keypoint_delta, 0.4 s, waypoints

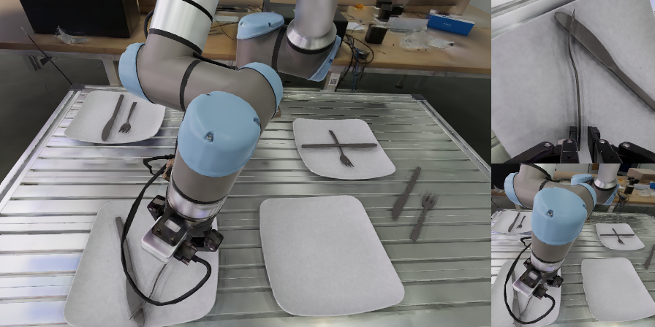R -88 457 248, -25 96 12, -87 -28 41, 16. Camera 483, 5 71 70, 100 -7 0

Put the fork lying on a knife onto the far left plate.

R513458497508503495493498501
